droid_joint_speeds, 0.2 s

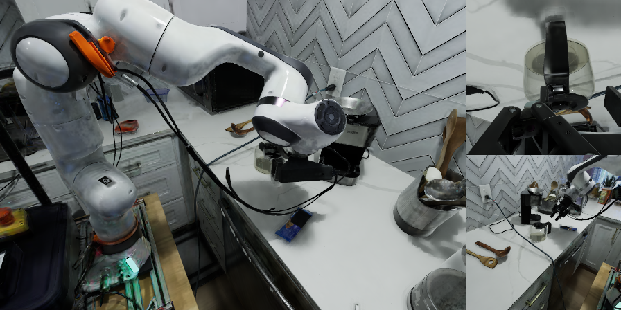R joints 25 -2 -51 -123 45 110 -115, 527 -81 135, 22 63 -74, -93 36 4, 60. Camera 121 -558 579, 36 73 -58, 89 -45 -2

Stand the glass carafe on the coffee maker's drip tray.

[-0.07, 0.27, -0.04, 0.19, 0.22, -0.28, -0.33, 0.32]
